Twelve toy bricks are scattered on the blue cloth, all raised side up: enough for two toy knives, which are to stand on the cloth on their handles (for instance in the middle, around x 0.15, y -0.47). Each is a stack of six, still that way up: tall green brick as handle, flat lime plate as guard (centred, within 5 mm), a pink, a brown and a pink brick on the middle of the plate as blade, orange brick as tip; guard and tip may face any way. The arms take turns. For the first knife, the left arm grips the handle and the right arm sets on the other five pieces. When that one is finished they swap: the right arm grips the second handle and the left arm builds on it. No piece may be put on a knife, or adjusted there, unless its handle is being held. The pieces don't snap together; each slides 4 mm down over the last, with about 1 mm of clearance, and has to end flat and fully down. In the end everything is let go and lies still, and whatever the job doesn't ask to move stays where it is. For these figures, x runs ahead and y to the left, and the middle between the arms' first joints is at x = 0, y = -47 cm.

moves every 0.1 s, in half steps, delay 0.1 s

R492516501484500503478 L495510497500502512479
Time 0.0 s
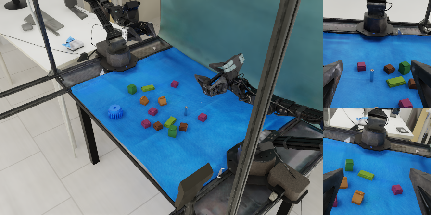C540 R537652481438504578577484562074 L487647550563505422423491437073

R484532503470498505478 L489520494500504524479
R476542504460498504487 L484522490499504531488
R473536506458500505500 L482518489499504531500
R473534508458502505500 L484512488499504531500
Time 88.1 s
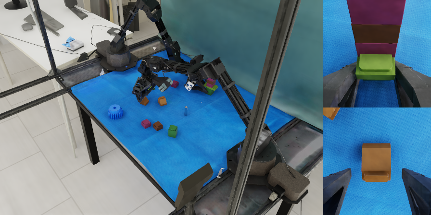C540 R480717528484598509448499415057 L562715542574543448443499418031

R509528491495500495500
R511526494495500495500
R509526494495500495500
R507518495
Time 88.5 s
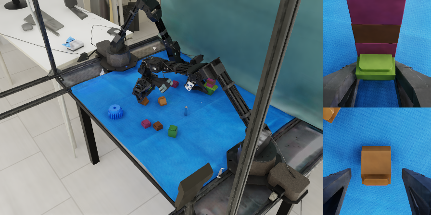C540 R481719528485599508448499415057 L562715542574543448443499418031

R503512495
R502506500
hold
hold
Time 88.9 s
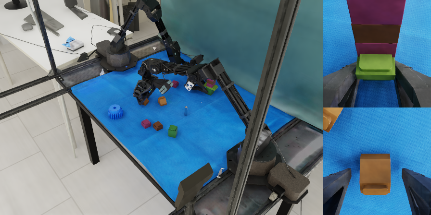C540 R481721527486599507448498415057 L562715542574543448443499418031

hold
hold
R500498500500500502460
R500498502500500502460
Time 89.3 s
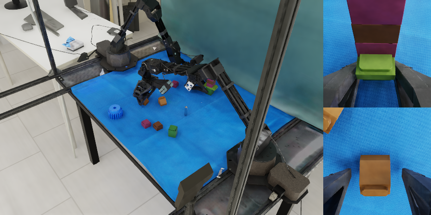C540 R481721527486599506448498415050 L562715542574543448443499418031

R500498502500500500472
R500496500502500500485
R498496502502500502486
R498496502500500502486
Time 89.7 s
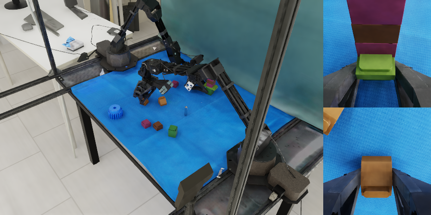C540 R481722527486599506448498414031 L562715542574543448443499418031

hold
hold
R500496502
R500496502
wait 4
R500496502
R500496502
hold
R502476502
R502456502
R531428505502502500490
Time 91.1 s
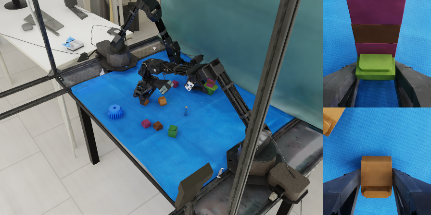C540 R482720526487599505448497415031 L562715542574543448443499418031

R560412509
R578426508502504502490
R586452508
R582468505
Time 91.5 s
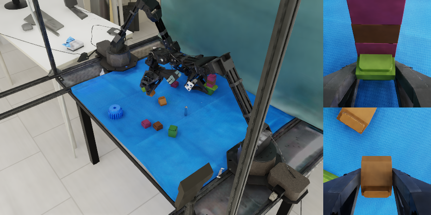C540 R492708528486599506447498415031 L562715542574543448443499418031

R579476501500502500490
R577480498
R573482500500502500490
R573484500
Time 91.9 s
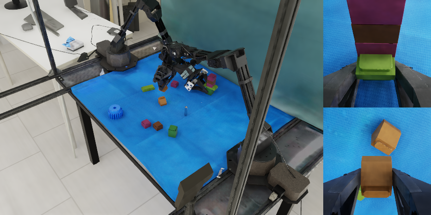C540 R508702529486599507446498416031 L562715542574543448443499418031

R577486500500504498490
R569488499
R569488499
R573488500498502500490
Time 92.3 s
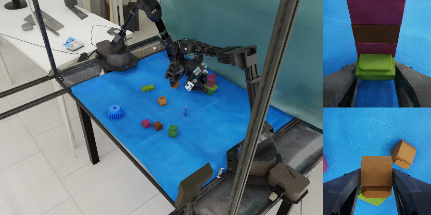C540 R521698530487599507445499417031 L562715542574543448443499418031

R561492502
R563492504
R569492503498502498490
R553494502
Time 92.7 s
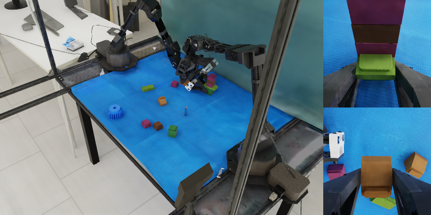C540 R532695532486599507444499417031 L562715542574543448443499418031

R557494503
R563494504498502498490
R570492509
R575492514498506498490
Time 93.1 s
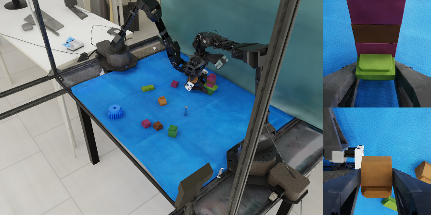C540 R544692534487599508443499418031 L562715542574543448443499418031

R567494516
R559494517
R552492522498502498490
R547488531
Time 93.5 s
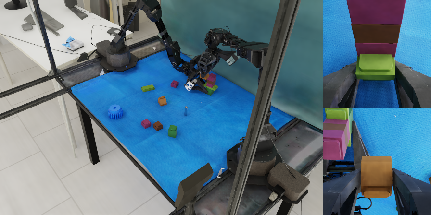C540 R554690536488599507441498419031 L562715542574543448443499418031

R542492532500504498490
R538500532
R533510531496504499490
R531512529
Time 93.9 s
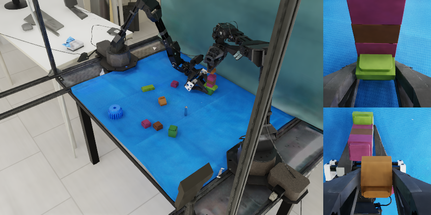C540 R563686541488599508439499421031 L562715542574543448443499418031

R520514521
R511520520
R505524519498502498490
R505526517
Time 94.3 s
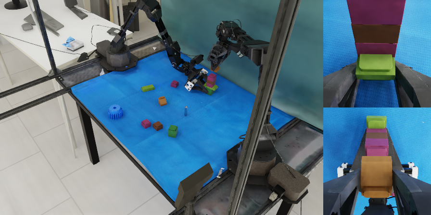C540 R566686544488599508438499422031 L562715542574543448443499418031

R500526512
R495528509
R491530508
R489530506
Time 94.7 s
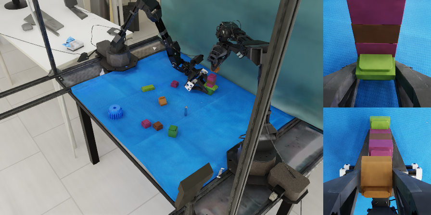C540 R566688545489599508438499422031 L562715542574543448443499418031

R488532504
R490528502
R490528500
R491526497
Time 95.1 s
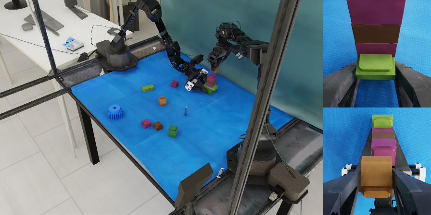C540 R566688546489599509437500422031 L562715542574543448443499418031

R491526497
R491526495
R491526495
R493520497
R496512499
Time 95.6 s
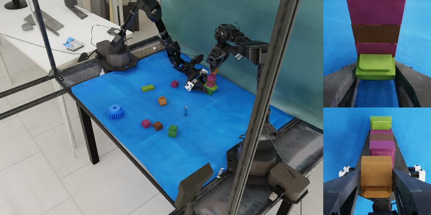C540 R565691546489599507437499422031 L562715542574543448443499418031

R500506500
R500502500
hold
hold
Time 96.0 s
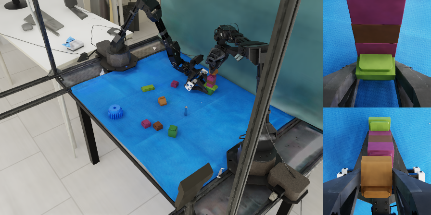C540 R565692546489599507437499422032 L562715542574543448443499418031

R493502497
R489504496
R491506495
R493504497
R498504500
R500504500
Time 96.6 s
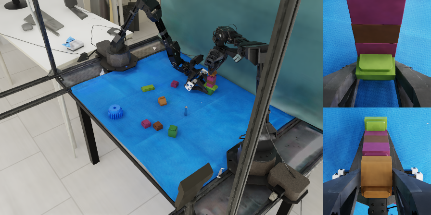C540 R564693545489599507437498422031 L562715542574543448443499418031

R500504500
R500506500
R500506500
R500506500
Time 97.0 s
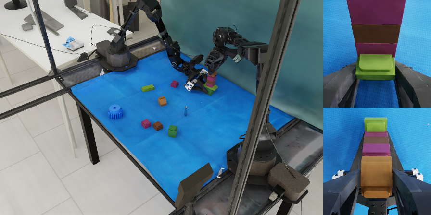C540 R564694545489599507437499422031 L562715542574543448443499418031

hold
hold
hold
hold
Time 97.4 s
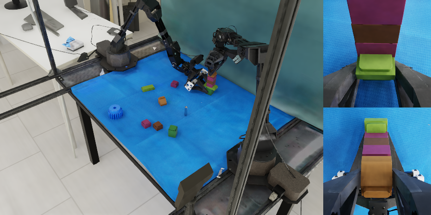C540 R564695545489599507437499422031 L562715542574543448443499418031

hold
R500502500
R500506498
R500506498498500500490
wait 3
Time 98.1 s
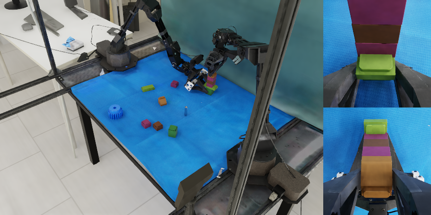C540 R564695545489599507437498422031 L562715542574543448443499418031

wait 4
R500498502500500500517
R502498502500500500517
R501494504500500500522
R499490506502500500512
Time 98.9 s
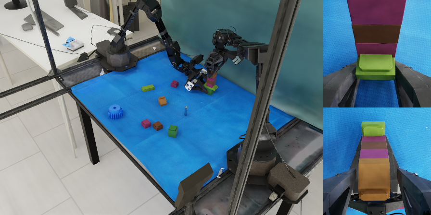C540 R564696544489599505437497422048 L562715542574543448443499418031

R499464506504500499506
R501438508
R501424508 L500500500500500500518
R499416506506500501500 L500496500500500500518
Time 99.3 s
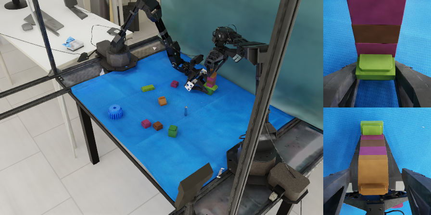C540 R564692544490599502438495422056 L562715542574543448443499418034

R488414486506494497500 L500494500500500500531
R476414465503486493500 L500494500500500500520
R470426464503484493500 L502492500498500498511
R462444455502478489500 L491486506
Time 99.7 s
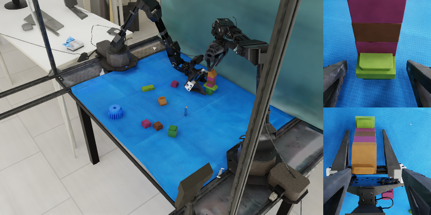C540 R561683539493600499442495419056 L562715542574543448443499418066

R461462446500474486500 L478482516
R465470445500474488500 L477478518
R462486439498472486500 L475472522
R463496435497472484500 L474470526
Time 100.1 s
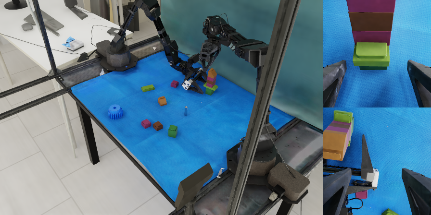C540 R553680530500600496454496411056 L557713544573543448442499418066

R466496441499474484500 L478472524
R464502439499472484495 L466470526502500498500
R466506437499472484495 L454466528504502497500
R468506440500474486500 L456468527506502497500
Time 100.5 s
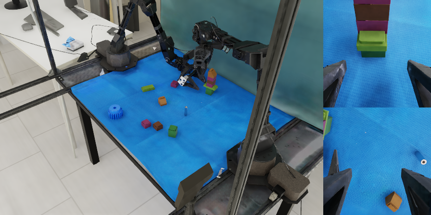C540 R546682519512599493469497405053 L551709547573543448442499418066

R468510440499472484500 L463474520514504496500
R468514438501472484500 L470480517519506495500
R469514444502474486500 L476486512520506497500
R467514445504472485500 L475488506522508497500
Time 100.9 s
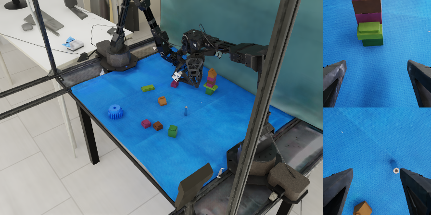C540 R540686509521598493483497402052 L546706550573546450440507420066

R466516443503472483500 L470488503524510496500
R471516448503474483500 L471490499520510497500
R467518447503472483500 L469492499522512497492
R469522444505472481500 L468490501524514496492
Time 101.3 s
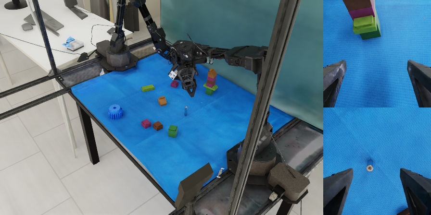C540 R533690499531595497499498400052 L541704551572551452436520425065

R472520452506476485500 L472490500520512497495
R469524448505472483500 L469492499520512497500
R469530446505470479500 L465492497524516496500
R477524459505476483500 L473494496518512499500
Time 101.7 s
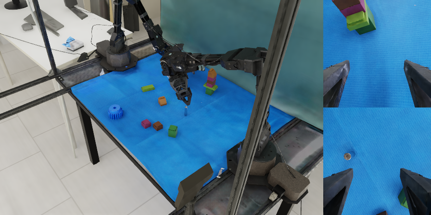C540 R526694488541591506517499401052 L536702551569556454431533436059

R474524453507472481500 L469494497520514499500
R474528450509468478500 L465492497526518498500
R467530445510462476500 L459490496528522496500
R464530441510460476500 L457492497528522498500
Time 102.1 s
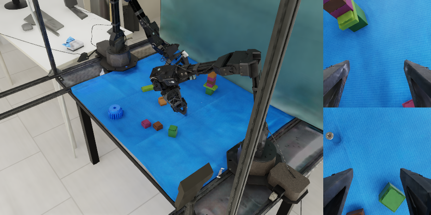C540 R520699478549585518535500406052 L530700550566561456426543449059

R469528448512460476500 L455496497528522498500
R472526452514460475500 L455496497528522498500
R475524457517460477500 L455496495526524498500
R475522457519460479500 L457498497526524500500
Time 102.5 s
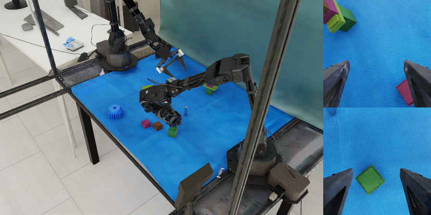C540 R514704469553577534554499416052 L524698550562566457422552466059

R478520463519460481500 L455502497529526501500
R478518467521460480500 L455504497529528501500
R482520475521462482500 L455506497529528501500
R484522478523460482500 L455504497527528502500
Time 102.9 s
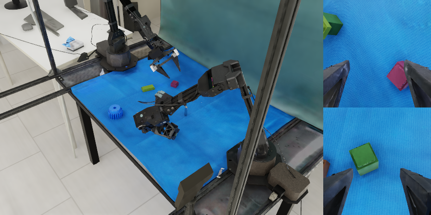C540 R510708462551567554573500431052 L516698549556572460419557488059

R488522486524460484500 L455508497525528504500
R491524491524460486500 L455508497525528504500
R494522501524460488500 L453512497525528506500
R499522508524458488500 L453512497525530506500
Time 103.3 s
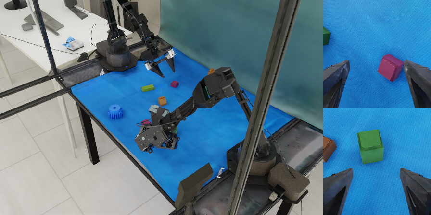C540 R507713458540552575588501452052 L507698549548579463419557515059

R502516512519470491500 L455514499525532506500
R502514510511482494500 L457512497526532508500
R503508508506490497500 L457512497526532508500
R503504506502494500500 L461510494526532508500
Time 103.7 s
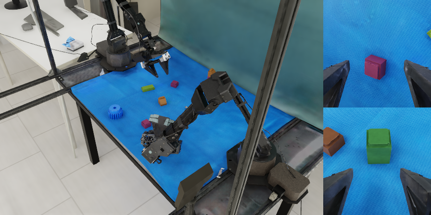C540 R506715459532545583593501464052 L499700550538586467423549541059

L460510492526534508500
L460510492524534510500
R502496502 L460512492524534510500
R502496502 L462514492524534512500
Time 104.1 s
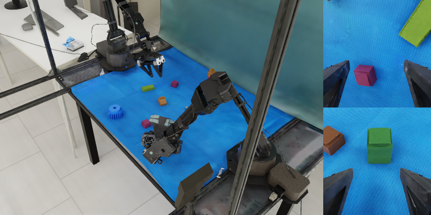C540 R506716459531545584594501465052 L492702549529592473431540561059

L463518494527536514500
L465520496527534516500
L479516495518522511500
R500496498 L485518494518520513500
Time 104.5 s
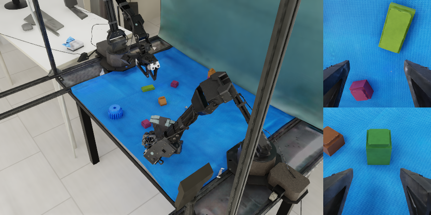C540 R507716459530544584594501466052 L486704550517597482445524580059

L487520496518520513500
L487518496518520513500
L491516495516520514500
L493520497519520517500
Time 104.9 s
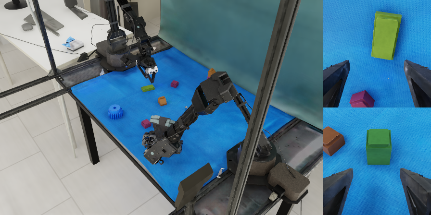C540 R507716459530545584594501466052 L484706550509599490454513588059

L495518497519516515500
L498518498512510510500
L500516498507506507500
L500512498505502505500
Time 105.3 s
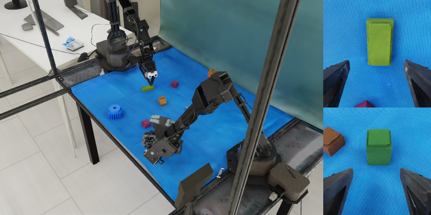C540 R507715459530545584594501466052 L484709550502600497461504592059

L500508498
L502506498
L500506498
L500504498
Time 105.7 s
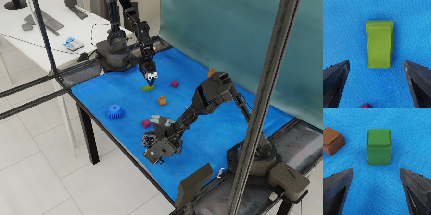C540 R507715459530545584594501466052 L484710549501600498461503592059

hold
hold
hold
hold
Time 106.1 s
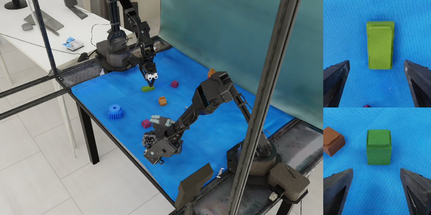C540 R507715459530545584594501466052 L484710549501600498461502592059

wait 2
R506500511 L498510502
R513498520 L494522503
R514506526 L493530505
R513514532 L489532508
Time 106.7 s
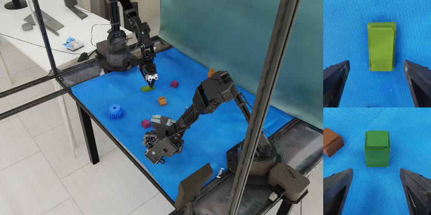C540 R508716461529545585594501467052 L484712549501600498461502592059

R511518533 L489530508
R511520531 L491526508
R507516521 L491518508
R507518519 L493514507
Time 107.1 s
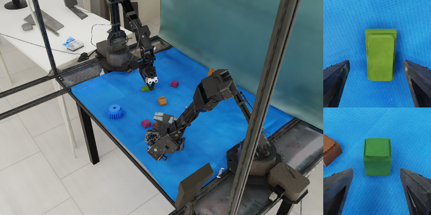C540 R509717465529545584594503466052 L484716549501600498461502592059

R509518519 L491514508
R511518518 L491514508
R511518518 L491510508
R511520518 L491508508
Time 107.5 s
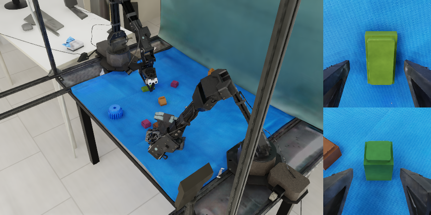C540 R509719467529545584594503466052 L484717549501600498461503592059

R510516515 L491506508
R510516515 L491506508
R510516515 L491506508
R508514513 L495504505
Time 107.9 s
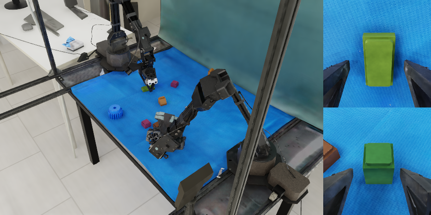C540 R510720468529545584594503466052 L483718550501600498461502592059

R508510509 L496502503
R507510507
R507510505
R507510505
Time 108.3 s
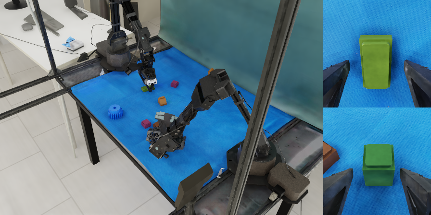C540 R510721469529545584594503466052 L483718550500600499461501592059

R505506505
R503504504
hold
hold
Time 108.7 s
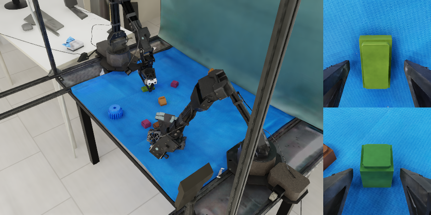C540 R511721470530545584594502466052 L483718550500600499461501592059

hold
hold
R500500498500500500463 L500500500500500500460
R500500498500500500463 L500500500500500500460
R500500500500500500477 L500500500500500500471
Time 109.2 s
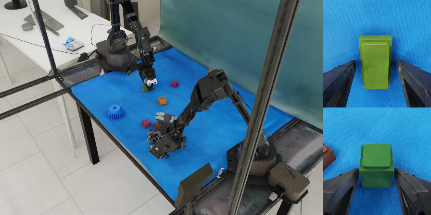C540 R511721470530545584594502466031 L483718550500600499461501592031

R500500500500500500485 L500500500500500500486
R500500500500500500485 L502500500500500500486
R500500498502500500485 L500500500500500500486
L500500500
hold
